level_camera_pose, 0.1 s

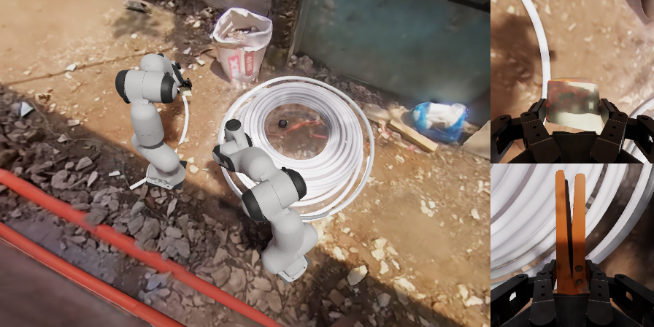R -49 1355 572, 1 100 0, -32 0 -95, 34. L -371 1365 997, 18 97 14, 96 -20 17, 64. Camera 1614, 0 93 35, 100 0 0
R488839393501600500468500405034 L407841499518597514596480517064

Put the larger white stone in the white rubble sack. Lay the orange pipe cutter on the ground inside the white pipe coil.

R501836402500600500465500406000 L416833508518596519598480507024
